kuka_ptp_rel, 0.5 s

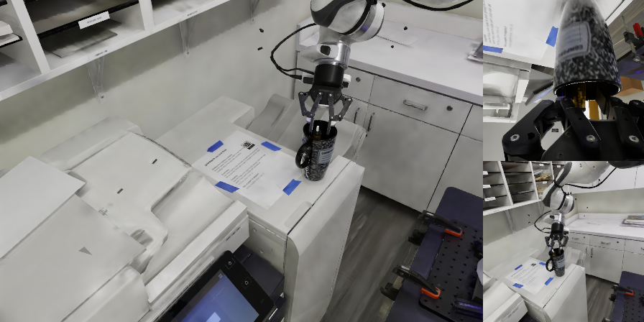R joints -15 21 -5 -106 36 91 -145, 512 -25 160, -25 69 -68, -94 -34 0, 40. Camera 220 717 744, 44 -60 -66, -82 -58 -2

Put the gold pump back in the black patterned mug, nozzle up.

PTP_REL {A1 -0.28, A2 -0.33, A3 -0.25, A4 0.97, A5 -0.25, A6 -1.30, A7 0.37}
GRIP(80.0)
